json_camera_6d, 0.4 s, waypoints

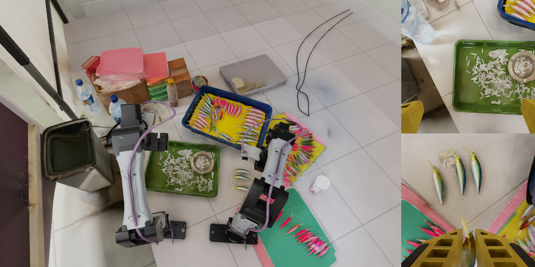R 248 138 902, -11 50 86, 32 -80 50, 12. L -190 26 775, 0 5 100, 100 6 0, 94. Camera 994, 1 -50 -87
{"right": {"position": [0.248, 0.138, 0.902], "rotation": [-0.942, -0.330, 0.065, 0.316, -0.803, 0.505], "gripper": 0.012}, "left": {"position": [-0.190, 0.026, 0.775], "rotation": [0.057, -0.997, 0.052, 0.998, 0.057, -0.004], "gripper": 0.094}}

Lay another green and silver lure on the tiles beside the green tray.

{"right": {"position": [0.263, 0.186, 0.929], "rotation": [-0.977, -0.210, -0.023, 0.170, -0.847, 0.504], "gripper": 0.007}, "left": {"position": [-0.190, 0.026, 0.774], "rotation": [0.057, -0.997, 0.051, 0.998, 0.057, -0.004], "gripper": 0.094}}
